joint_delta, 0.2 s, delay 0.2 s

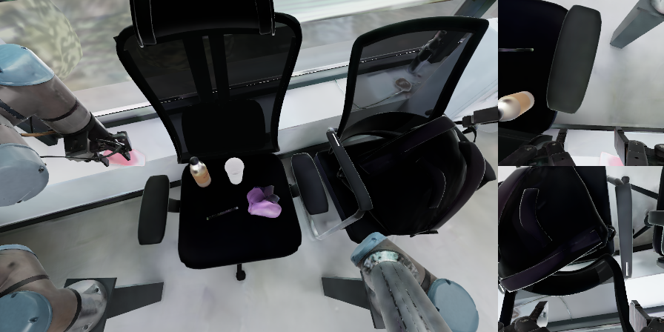R joints 44 -126 109 -95 -71 -42, 375 -572 600, 48 -2 -88, 0 100 -2, 88. L joints 49 -102 110 -97 -88 -59, 390 351 439, 2 3 -100, -32 95 3, 54. Camera 88 -30 950, 47 -2 -88, -3 -100 0

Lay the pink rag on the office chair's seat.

L631691444363493438501
